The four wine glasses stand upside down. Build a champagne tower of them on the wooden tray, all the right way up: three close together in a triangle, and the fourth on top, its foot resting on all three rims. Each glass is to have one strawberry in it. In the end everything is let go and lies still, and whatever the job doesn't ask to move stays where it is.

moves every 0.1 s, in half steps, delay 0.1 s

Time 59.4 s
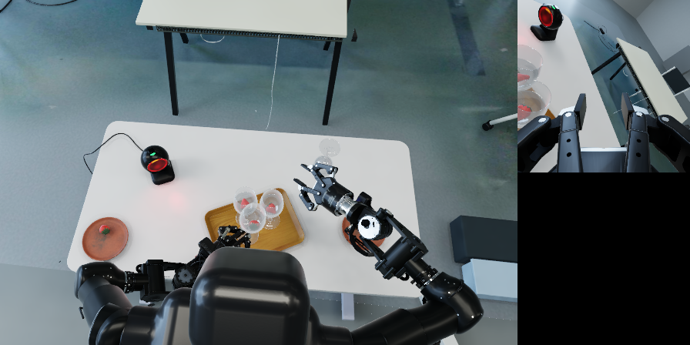C563 R534747373441533573550444566045e609718276 L499798349573529562564504423009e403752296

R519532514488526521500 L532558499501498486492
R528544517493526515500 L521550506499500492492
R530546521496530517500 L513544511
R532548523496532519500 L507530509
R530550521496530519500 L504518504
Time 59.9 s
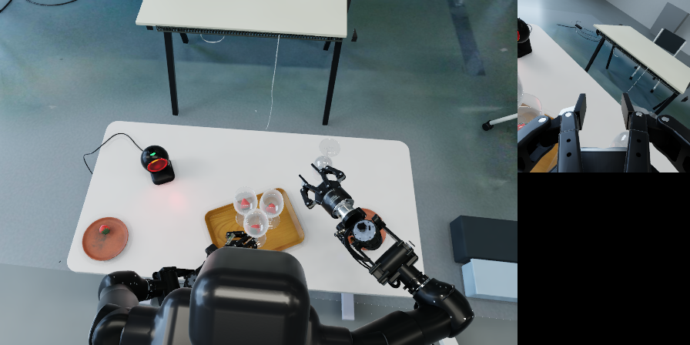C563 R541755378455530584577465553045e607726274 L504812351574523563565499424009e415760293

R532550523498530518500 L506512499e515502507
R533548525498532518500 L504514500e515502509
R532548523498532518500 L506506499
R530546523498530518500 L506498497
R530548523498530518500 L506496495500502500520
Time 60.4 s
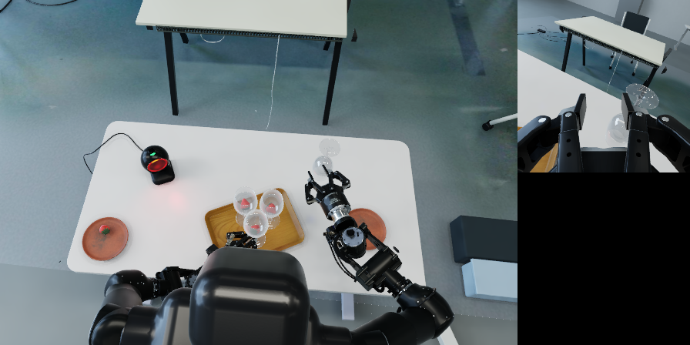C563 R551766385477525594593478529045e601738275 L503815352574523563565499424009e418761293

R531546525498532518500 L506496497500502500520
R528546523498532518500 L504498498502500500516
R528542523498532518500
R528544521498532518500 L484498481
R526544524496530519500 L467494467
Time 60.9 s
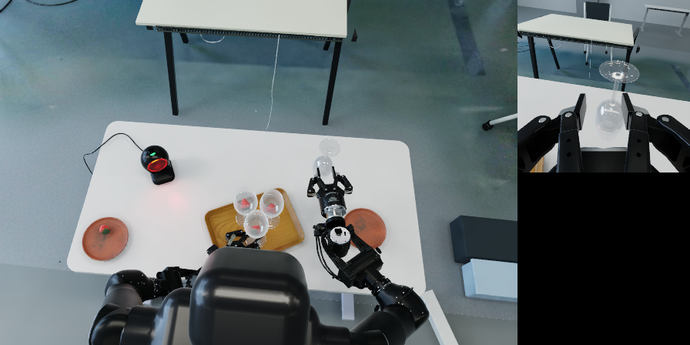C563 R561777392502525597600493500045e592748277 L504814351574522563565499424028e417760293

R516548519497520512500e446540505 L451492457
R506544518499510506500e452534501 L449490455
R498538504496504504500 L465494471
R498514500 L476482480494500505500
L482468484494500505500
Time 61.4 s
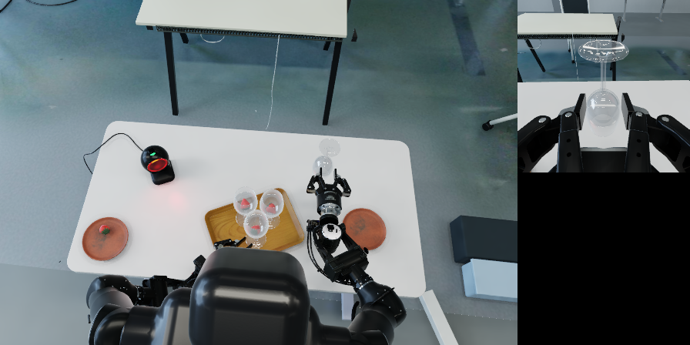C563 R564786395512527595599499487045e582755279 L495812342574523563565499424028e407758290

L483466486496500504500
Re487512491 L487478491
Re485514489 L491480495496500504500e477490490
R498508496 L494482497e479490490
L496480496498500502500
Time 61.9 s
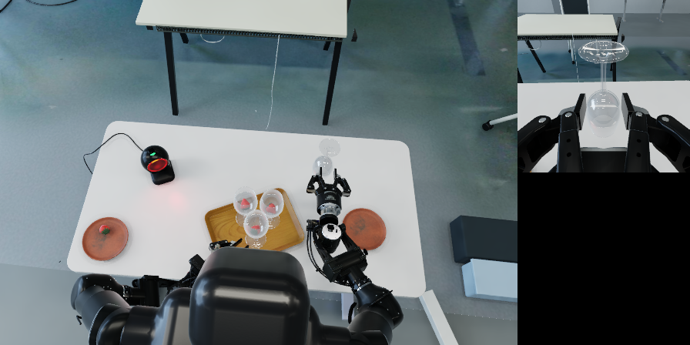C563 R564786395512527595599500487045e580757278 L492806340573529562565499424028e400753289

L496486496
L496484498498500502500
L494486501
Re487512491 L496484500498500502500
Re485512491 L496490502
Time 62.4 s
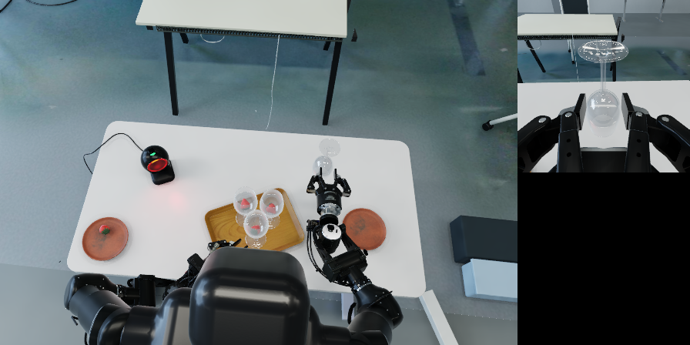C563 R564786395512527596599499487045e580757277 L491802338573532561564498424028e397751289

R496504498 L498492504
L498498504
L500498504
L500498504
hold
